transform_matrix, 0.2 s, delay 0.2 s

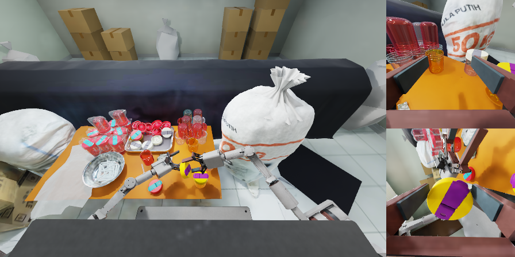R 435 40 213, -4 91 -40, -21 -40 -89, 76. L 547 65 137, 62 -77 -16, -77 -64 5, 77. Base. Camera 115 -1 842, 68 1 -73, 0 -100 0
right matrix: 0.977 -0.210 -0.038 0.435 -0.051 -0.400 0.915 0.040 -0.207 -0.892 -0.402 0.213; gripper: 0.076
left matrix: 0.138 -0.771 0.622 0.547 -0.096 -0.636 -0.766 0.065 0.986 0.046 -0.162 0.137; gripper: 0.077
base: 0.000 0.000 0.000

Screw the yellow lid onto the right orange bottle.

right matrix: 0.990 -0.134 -0.046 0.457 -0.075 -0.770 0.633 0.049 -0.120 -0.624 -0.772 0.206; gripper: 0.071
left matrix: 0.239 -0.531 0.813 0.602 -0.142 -0.847 -0.512 0.045 0.961 0.007 -0.278 0.086; gripper: 0.078
